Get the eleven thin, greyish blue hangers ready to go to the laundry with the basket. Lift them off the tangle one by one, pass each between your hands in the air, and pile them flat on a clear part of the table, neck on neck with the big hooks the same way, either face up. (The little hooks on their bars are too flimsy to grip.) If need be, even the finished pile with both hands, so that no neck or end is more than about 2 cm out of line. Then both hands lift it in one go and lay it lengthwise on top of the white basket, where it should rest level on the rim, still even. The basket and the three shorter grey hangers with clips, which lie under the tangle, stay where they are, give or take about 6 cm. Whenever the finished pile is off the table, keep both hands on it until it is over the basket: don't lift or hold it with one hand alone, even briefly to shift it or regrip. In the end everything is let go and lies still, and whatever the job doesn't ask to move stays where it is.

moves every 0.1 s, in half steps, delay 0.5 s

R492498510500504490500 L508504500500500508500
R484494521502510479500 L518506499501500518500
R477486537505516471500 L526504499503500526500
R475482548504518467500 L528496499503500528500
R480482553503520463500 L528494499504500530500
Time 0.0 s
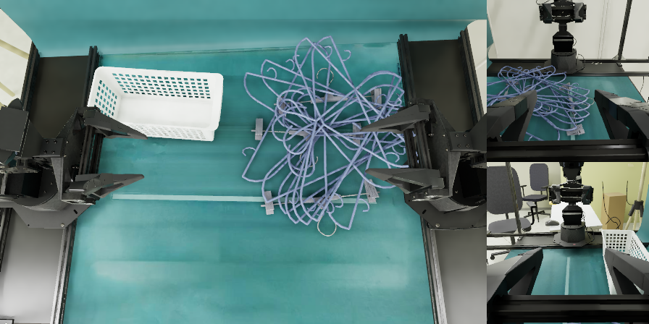C575 R544615284400493498498502600056 L457622282600498497497499400057

R484482554503520461500 L528492499504502532500
R492480554503518461500 L526492497504502532500
R498480553502516459500 L524490497502502532500
R506476552498514460500 L520486496502504532500
R511474549496512460500 L516486497504504532500
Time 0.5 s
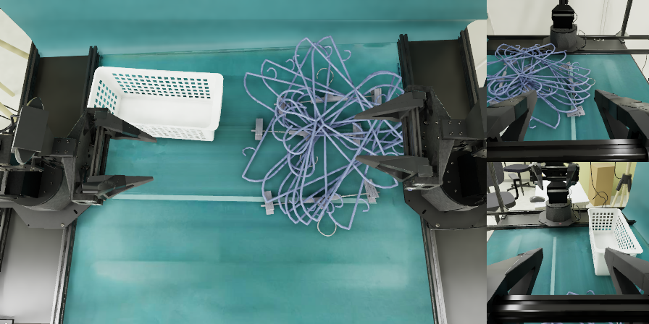C575 R540616291402516508508499600056 L461626282598519497497499400057

R519470545494510460500 L511482496502504532500
R522466541492506459500 L508480498504504532500
R528460537492502459500 L506476497504504530500
R533454534490500459500 L504474497504504530500
R538444529489496461500 L499468496504506530500
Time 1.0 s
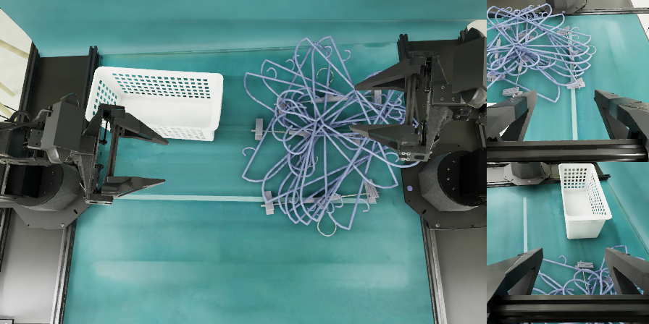C575 R541614303414547520519493598056 L465627281589545496495501400057

R541438525487492464500 L497468496504506530500
R527452515490494480500 L498470498501504518500
R524456510493492485500 L498470498503504514500
R522456506493490487500 L498470498503506514500
R524454508493490487500 L498470498503506514500
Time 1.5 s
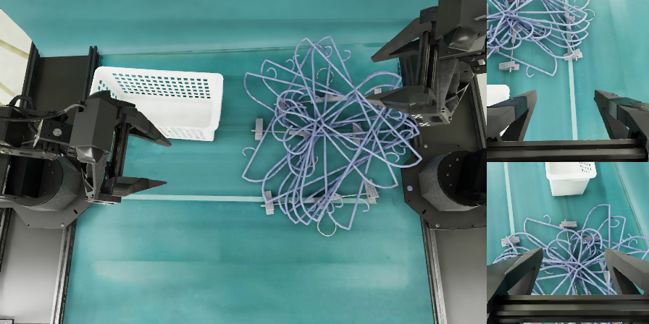C575 R547608311435574517518493598056 L466626280573568495492501400057

R520462506494492491500 L500472498500504508500
R517466503497494493500 L500474498499502506500
R513470504497494496500 L498472500501502504500
R511474502497494496500 L498474500501502504500
R511476502498494498500 L500474500500502502500
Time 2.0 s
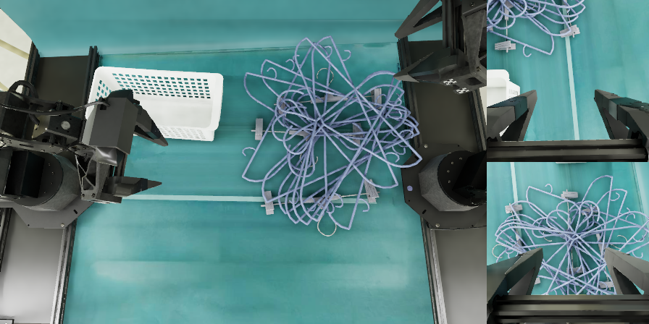C575 R553600315448585508511498599056 L465624280560580494488501401057

R508476500500494498500 L500474500500502502500
R510476500500494498500 L500474500500504502500
R508476500 L500476498500504502500
R506482499 L500478500
R504486497 L500480502
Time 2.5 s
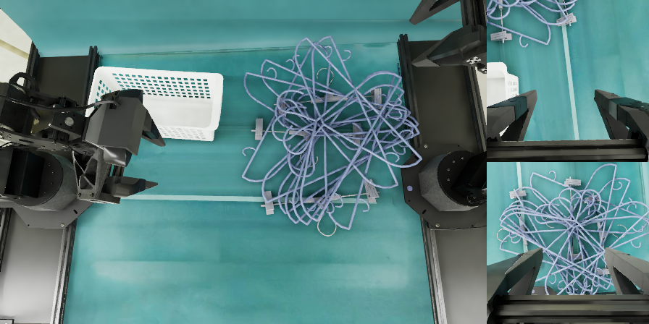C575 R556596316453588503507500600056 L464622279553584493486500401057

R501490496 L500480502
R502490498 L502482502
R502490498 L502482502501500494500
R500492498 L500486502
R500494498 L500488502
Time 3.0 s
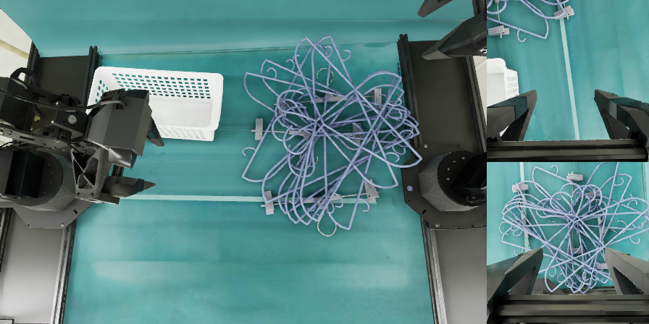C575 R557594317455589501505501600056 L464621279549587492485500401057

R502496498 L500492502
L500496502
hold
hold
hold
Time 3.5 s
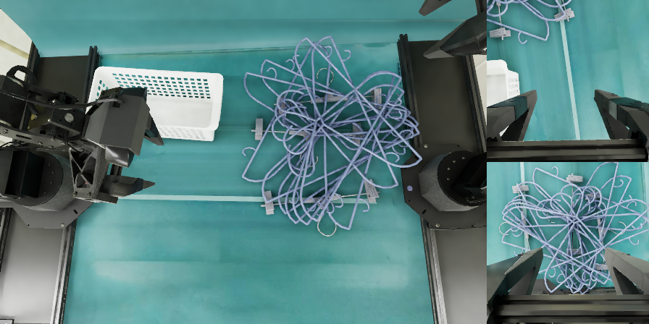C575 R557593316454589501505501600056 L464619279551586492484500401057

hold
R504520499502496498461 L503506495503508506467
R507540497505490495461 L506512489506518511467
R511566496506486491474 L509518484509524515480
R513580493508484488493 L508520480509526517500
R515588493508482486500 L510520478507528517500
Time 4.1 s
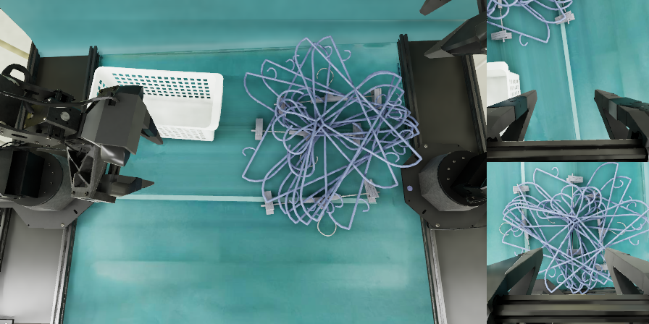C575 R557592316454589501504501600056 L464619279552585492484501401057

R512590490508480486500 L507520474507528517500
R512590490508480486500 L507518474507528517500
R512588490508480486500 L507520474507528517500
R514590489507478484500 L507520474509528517500
R515592491507476484500 L508518476509528517500
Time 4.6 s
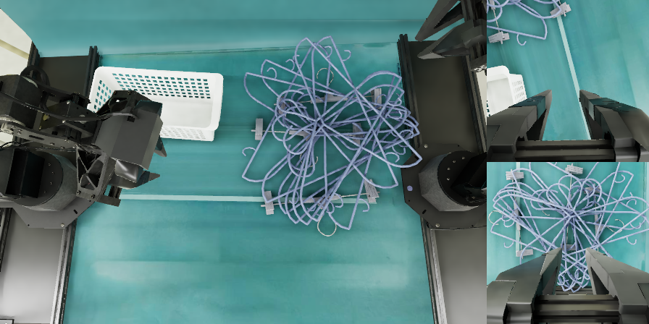C575 R560604316458591503494495600018 L466621278543590491468505405025

R514592489507476484500 L507518474509528517500
R514590489507476484500 L506520477509528517500
R514590489507474482500 L506518477509528517500
R514592489507472482500 L505518475509528517500
R514592489506470480500 L506518477509528517500
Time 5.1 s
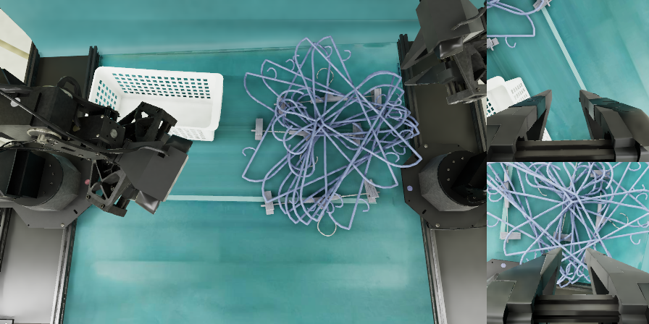C575 R563621314466594503478489597018 L468625274530595490449507414025

R514590489506470480500 L505518475509528517500
R514592489506468478500 L506516477509528517500
R515592491506466477500 L506516477509528517500
R515590491506464477500 L504514479509526517500
R515580491504464477500 L502514479507522515500
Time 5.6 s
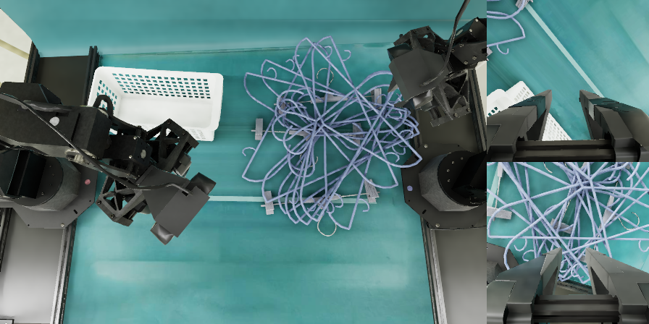C575 R566639313475597504458486590018 L471629270517598492432506427025

R513564491503472481500 L501510482504518511500
R511554492501476484500 L499508484504514509500
R509548492501476484500 L499506486503514507500
R509542492501478484500 L497506486505512507500
R509536492499480486500 L498504488503512506500
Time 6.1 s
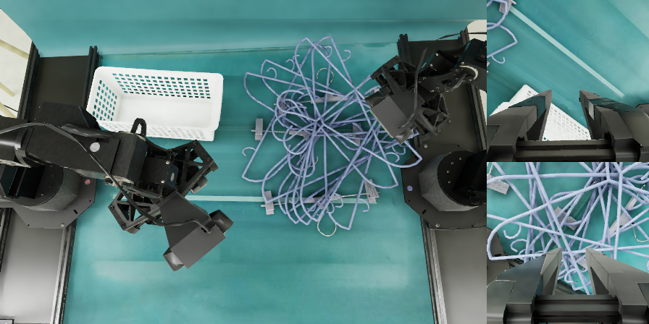C575 R568655312486599504438488578018 L473632267506600496420503440025

R509528492500486488500 L496502489503508506500
R509526492500486488500 L496500491501504504500
R509528492500486488500 L494498491
R509528492500484488500 L494498491
R509530492497482486500 L494500491
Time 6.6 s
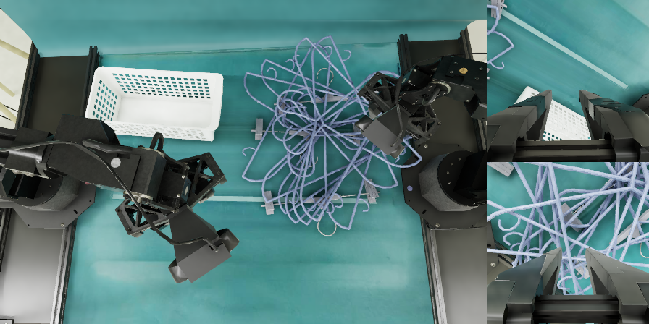C575 R569664311495600505424493564018 L474634265500600500414500449025

R509526492498484488500 L494500491
R509520492498490492500 L495500493
R509514492499496494500 L495500497
R509512492499496494500
R509512492499496494500
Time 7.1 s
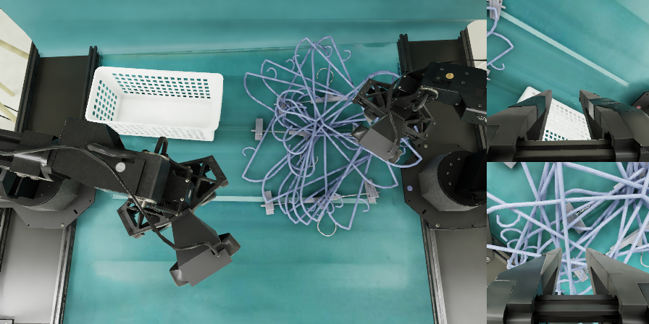C575 R569667311500600505418497557018 L474634265499600500413499450025

R507512493499496494500
R507508495
R504504497
hold
hold
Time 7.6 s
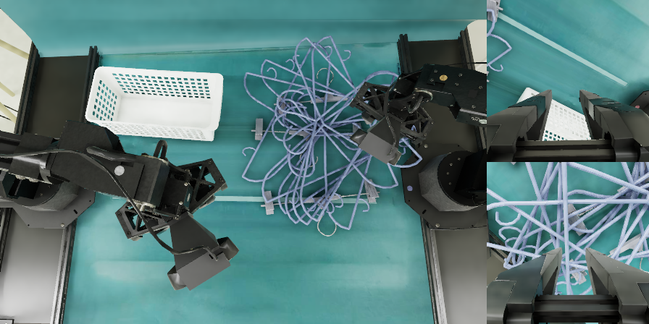C575 R569669311502600505416499555018 L473634264499600500413499451025

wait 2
R502526500
R500552500
R500566502
R500570502
R500556502
R500540502
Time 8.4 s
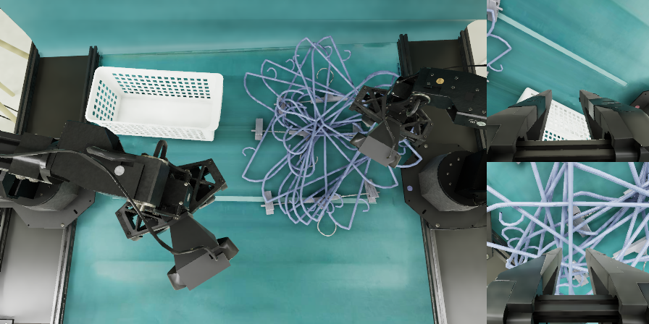C575 R570671310504600504415501553018 L473634264499600500413499451025

R498520502
R500508502
hold
hold
hold
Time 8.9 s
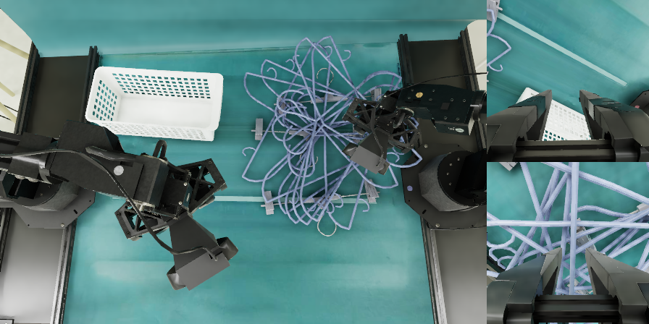C575 R570684310504600504415501552018 L473634264499600500413499451025

hold
hold
R500500500500502500482
R500500500500502500482
R500500502500500500494
hold
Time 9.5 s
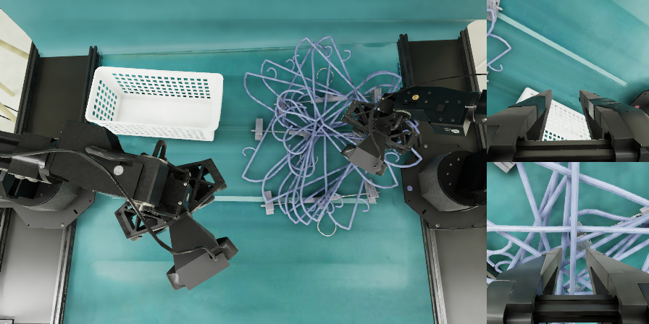C575 R570685310504600504415501553018 L473634264499600500413499451025

hold
hold
R500480500 L506502499500512500500
R500460500 L512504500500520500500
R495438507500490500498 L520506500500530500500
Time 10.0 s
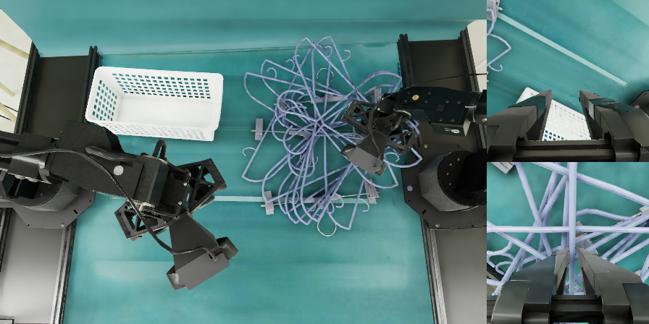C575 R570685310504600505416501553003 L473634264499600500413499451025

R490430514498478502498 L528510499500534500500
R485432519498466502498 L533508500500538498500
R482436522498462502498 L533506502500538498500
R473442517498458502498 L533508504500538498500
R464446515498458502498 L535508503500538498500
R455450509498456502498 L534506506500538498500
R447456502496456503498 L534506506500536498500
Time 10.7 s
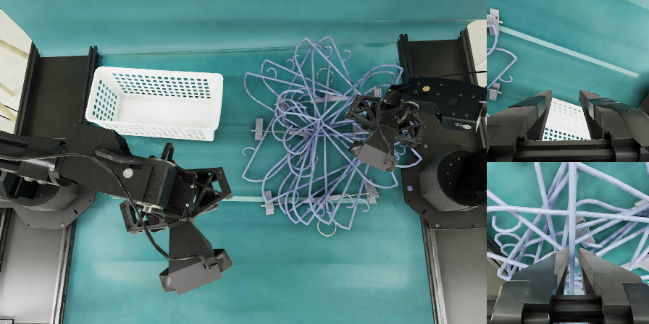C575 R571676311505600504411503545003 L475636264498600500405498469025

R438460494496454503498 L534506506500536498500
R428462487498454502498 L534508506500536498500
R421466481498454502498 L534506506500538498500
R417470473498454502498 L534506506498538498500
R417474469498458502498 L532506508498536498500
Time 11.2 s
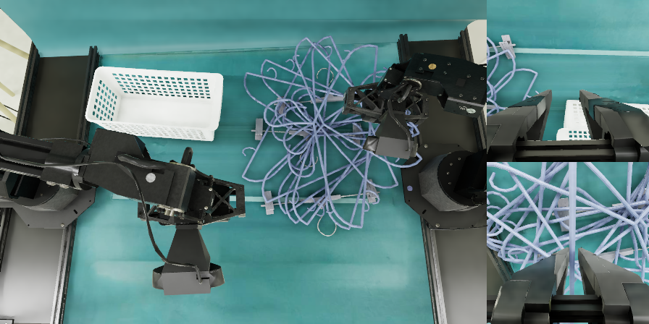C575 R565665314504600503401503510003 L481638264498600501400498504025

R416476467498462502498 L532506506498536498500
R416480465498464502498 L532506506500536498500
R418482463498464502498 L532506506500536498500
R418484463498466502498 L530504507500534498500
R419484461499470504498 L528504507500530500500
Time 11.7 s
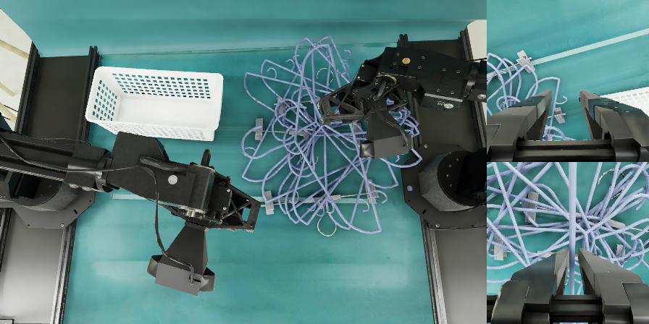C575 R551660311503600502402503479003 L485640264498600501405497532025

R444484472499480504498 L522502506500518500500
R452484473499482504498 L513498506500506498500
R453484476499484504498 L507496507
R452486475499484504498 L507496507
R463486477499486504498 L507494507
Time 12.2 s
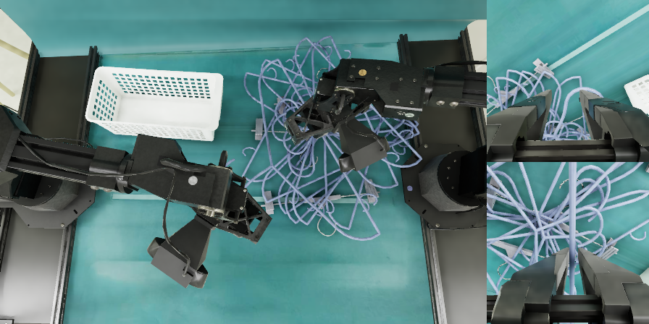C575 R533658303503600502412503453003 L491642264498600501420498560025

R470488479501488504498 L505496507
R472486483501490504498 L505496505
R472486483501490504498 L504498501
R477486486501492504498
R477486486501492504498
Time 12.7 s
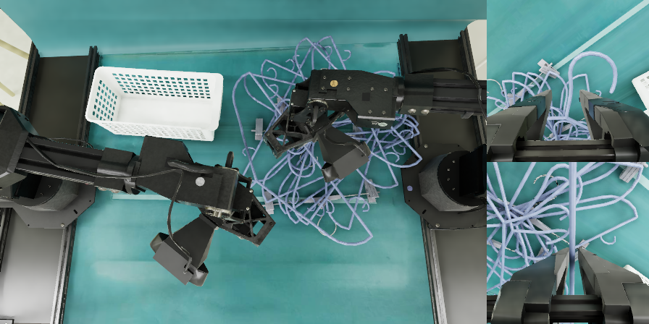C575 R525658299502600501418502443003 L492643264498600501422498563025

R479484486499492504498
R479484486499492504498
R484484489501494504498
R488484490501494504498
R492486491
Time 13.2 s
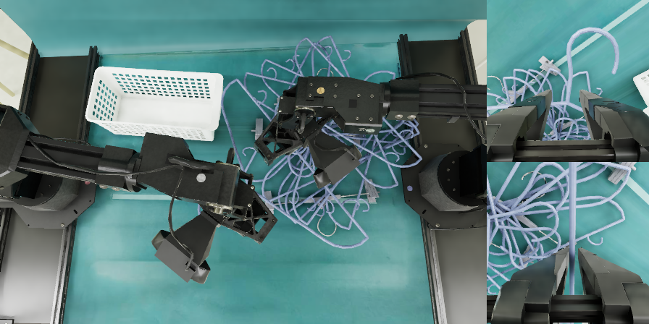C575 R521658297502600501420502440003 L493642264499600501422498562025

R493486495
R493484493
R493484495
R497488494
R497492496
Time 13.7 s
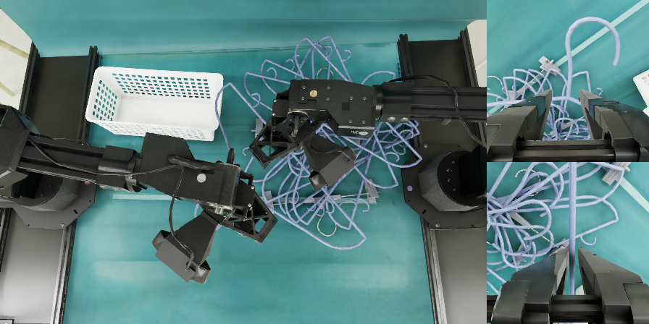C575 R519658296502600501422502437003 L493642264499600501422498562025

R498492498
R500494500
R500496500
R500494500
R500496502
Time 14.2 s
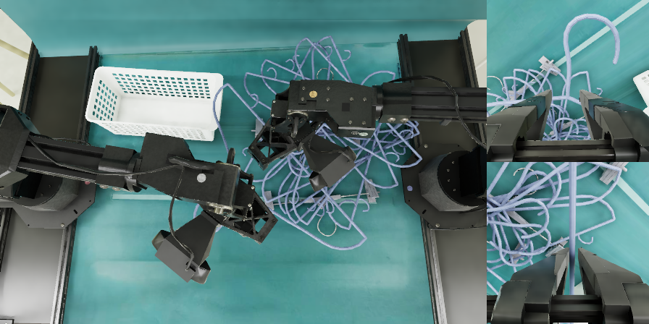C575 R518657295501600501423501437003 L493642264499600501422498562025

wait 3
L503518504
L507538507
L505554507
L502562508
L497550507
L495540505
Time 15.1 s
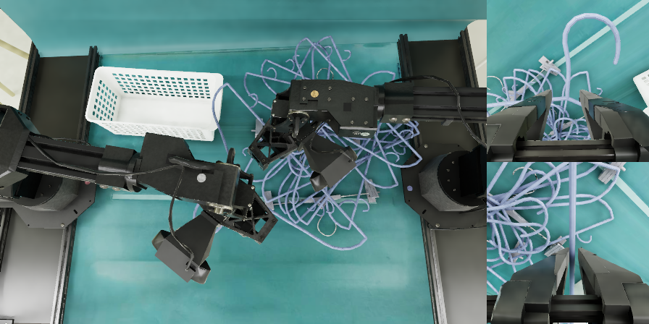C575 R518656295501600501423501436003 L493642264499600501422499562024

L494524503
L494516503
L494512501
L494510501
L496506501
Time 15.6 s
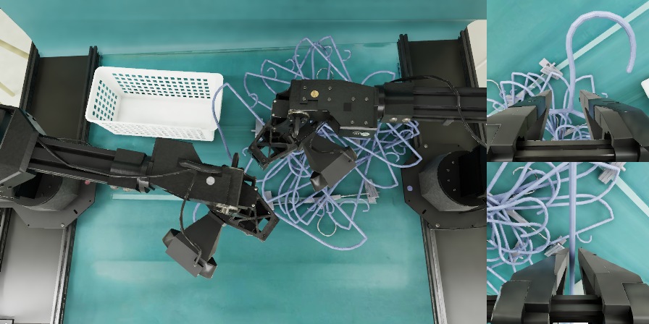C575 R518656295501600501423501436003 L495651265500600501422499562024

L496504501
hold
L500500502500500500476
L500498500500500500476
L500498500500500500489
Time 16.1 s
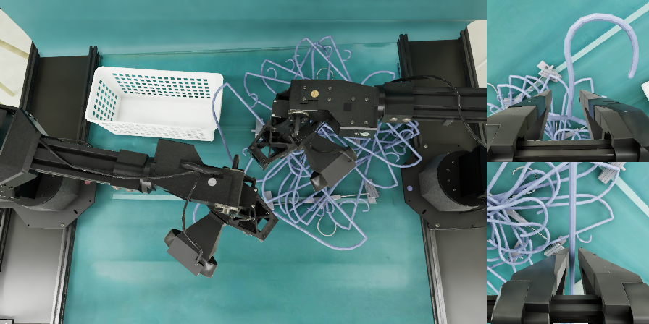C575 R518656295500600501423501436003 L494653265499600501422499562024

hold
hold
hold
R500498500500502500515
R500500500500502500515
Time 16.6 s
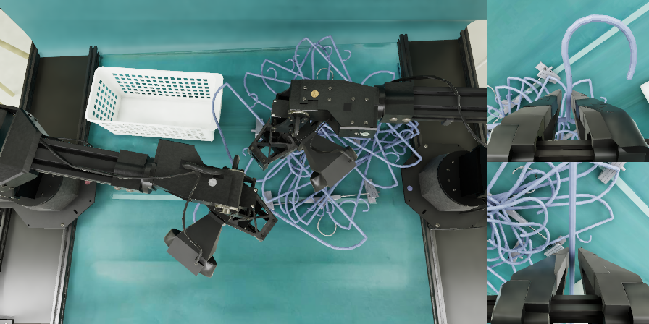C575 R518656295500600501423501436003 L494653266498600501422498563004

R500500500500500500512
hold
hold
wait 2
R500474500 L500508500
R500446500 L500518500
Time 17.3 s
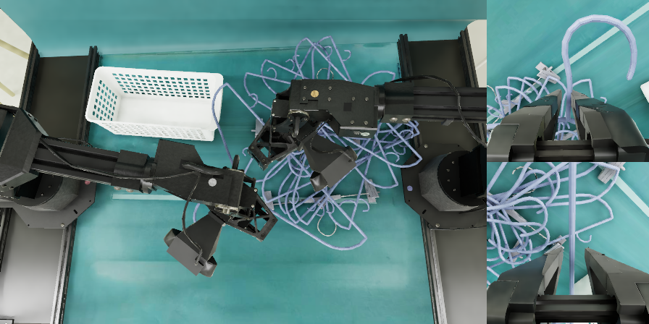C575 R518656295500600501423501436016 L494653266498600501422498563004

R506452499500512500500 L490518488500496500497
R512472500500524500500 L479516477500492502497
R537490503502534500500 L468512461500490502497
R560496507502540498500 L462504448500490500497
R579504509502538498500 L461500444500492498497
R584510512502536498500 L462500450500492498497
R580514515502530498500 L468500459500492498497
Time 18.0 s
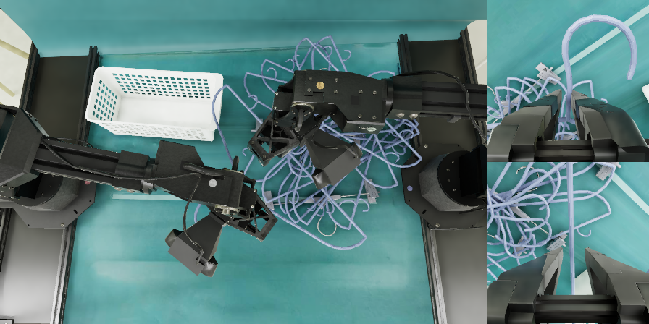C575 R518650295500600501420501440016 L494655265499600501421498561004

R582516513502528498500 L470498461500490498497
R584520512501528496500 L470500461500490500497
R582520513501526496500 L470500461500492500497
R584524512501524496500 L468502459500492498497
R588526512499526496500 L468502459500490498497
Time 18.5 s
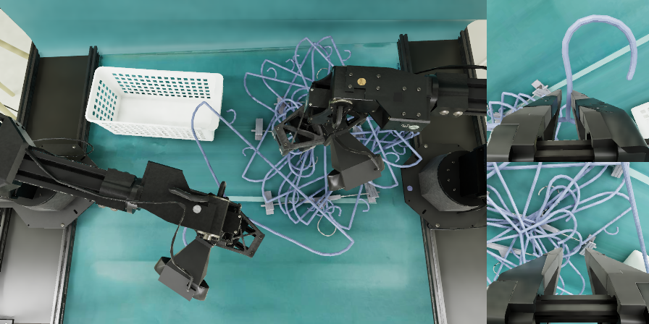C575 R531648296500600502407501464016 L487658257498600501415498553004

R583528510499526496500 L468504459500490498497
R583530510499526494500 L470504459500490498497
R585532510499524494500 L470506459498490498497
R583532510501524496500 L470506461500490498497
R583534510501526494500 L470508461500490500497
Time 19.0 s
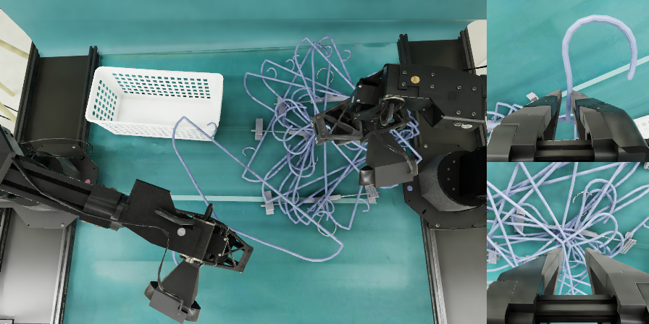C575 R548649298500600503402500483016 L482659250498600501411497546004

R583536510499526494500 L470508459500488500497
R581536511499526494500 L470510463500488500497
R583540509499528494500 L470512461500488498497
R583544509498530492500 L470514461500488498497
R579544509498530492500 L472512463500488498497
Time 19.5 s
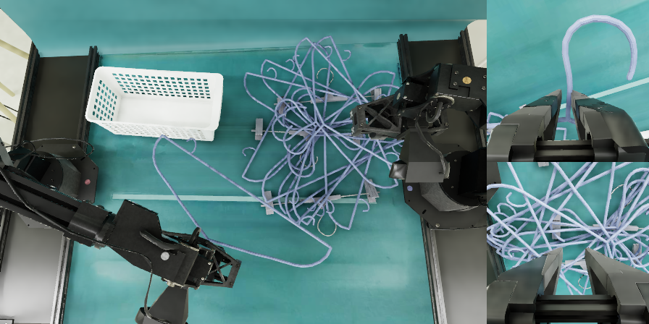C575 R565653300499600504400499501016 L477661243498600501407498537004

R577550508498534492500 L472516461500486498497
R574556506499538494500 L469522457500482500497
R558548503497530494500 L475520466500486500497
R541548502497530494500 L473528464500484502497
R531554500497532493500 L472540461500480502497
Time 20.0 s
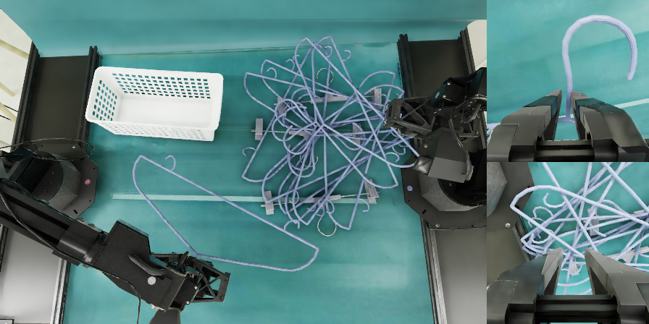C575 R582658303499600505402498521016 L472664235498600501403498526004

R520542498495566497500 L474550458500474502497
R512528498496600499500 L473554456500474502497
R507518497496616499500 L481560463500472502497
R506516497496614499500 L485562472502472502497
R506516497495572497500 L488544482502482502497
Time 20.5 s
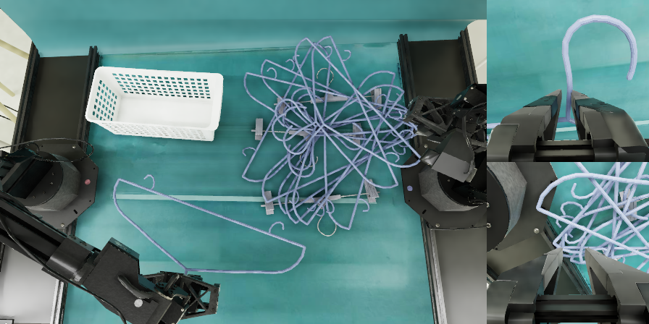C575 R594666304500600507412497547016 L468669227499600500400499509004

R506514497495564497500 L490540488502488502497
R507514495495566497500 L490538490502490500497
R507514495495566497500 L490540492500490500497
R506514497495548495500 L490530492500494502497
R506514497495542495500 L491526494
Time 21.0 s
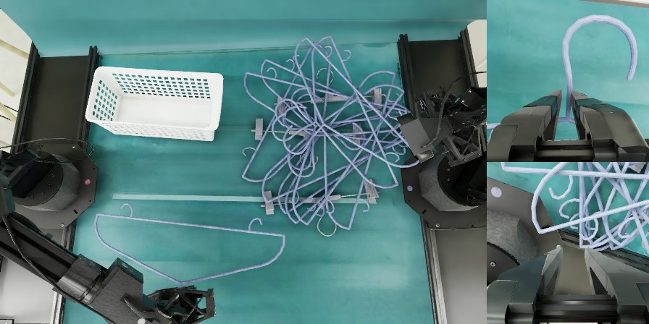C575 R595668305500600507466494594016 L466678221499600500401499489004

R506514497495540495500 L491524494
R506514497495540495500 L491522494
R506514497495540495500 L489522494
R506514497495542495500 L487524496
R506514497495536495500 L487522496
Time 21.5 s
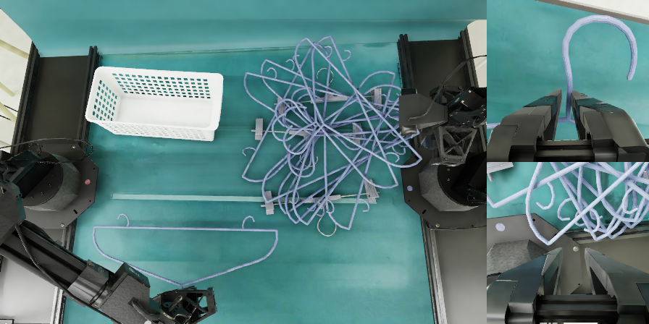C575 R595668306500600506512494599017 L466685219499600500402499481004

R506514497495566497500 L487516496
R506514497496596499500 L489510496
R506514497495570497500 L489508498
R506514499495530495500 L489508496
R506514499495506493500 L491506498
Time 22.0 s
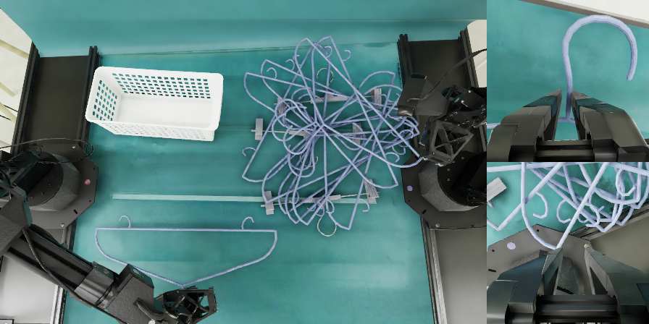C575 R595668306499600506546495589017 L466689219499600500402499480004

R508514498495502493500 L493504497
R506514499495502493500
R506514497495502493500
R504510497
R504508499
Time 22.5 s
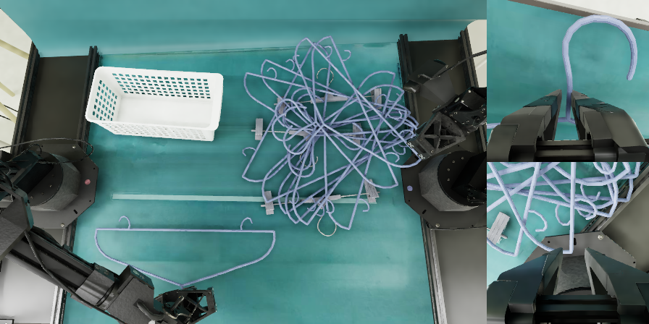C575 R596668306499600506578497563017 L465690219499600500402499481004

R502504500
hold
hold
hold
R502526500 L502510498
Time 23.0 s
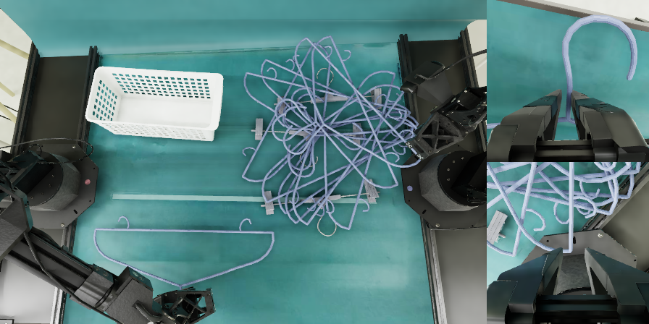C575 R596669306502600504578496562017 L464690219498600500402499481004

R502552500 L502522498
R502568502 L500530498
R502574502 L500532500
R500558500 L498524500
R500542500 L500518500
R500522500 L500508500
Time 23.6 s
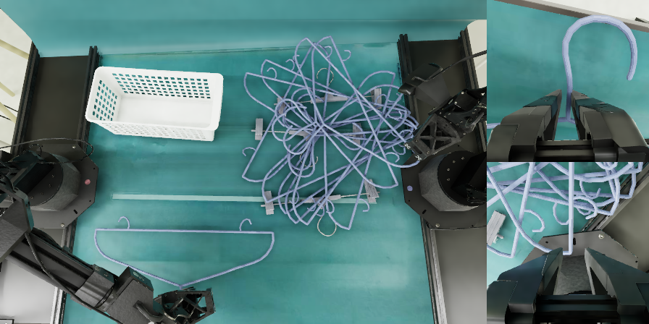C575 R596674306502600503578496562017 L464692218498600500402499481004

R500510498
R502502500
hold
hold
hold
